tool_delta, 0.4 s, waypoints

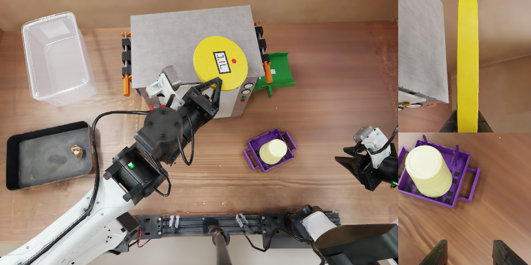R 367 582 118, -40 79 47, 75 -1 67, 30. L 31 436 242, 56 12 82, 32 -94 -8, 9. Camera 783, -1 96 30, 100 1 0

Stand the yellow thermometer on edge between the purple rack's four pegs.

R500500500500499501501 L455526517500473538491
